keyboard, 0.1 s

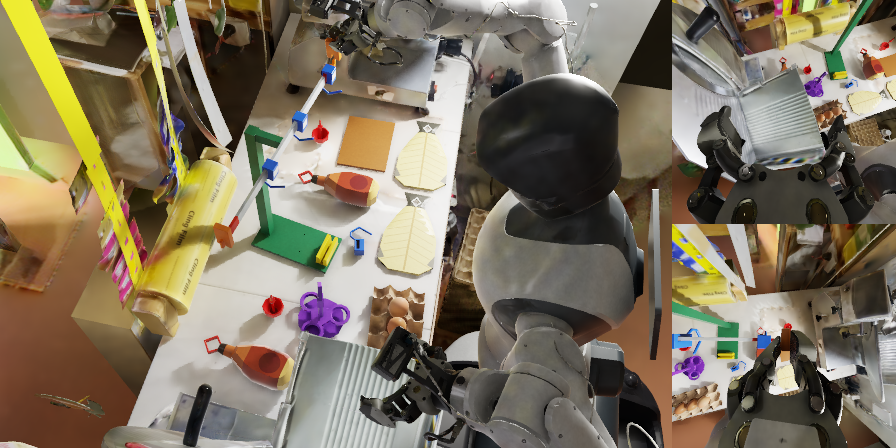R 2 904 1052, -61 69 38, 37 -18 91, 12. L 77 936 343, -70 58 42, 50 -2 87, 121. Camera 1335, 0 84 55, 100 -1 0

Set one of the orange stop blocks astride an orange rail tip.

R> a1 r1 s3 x12
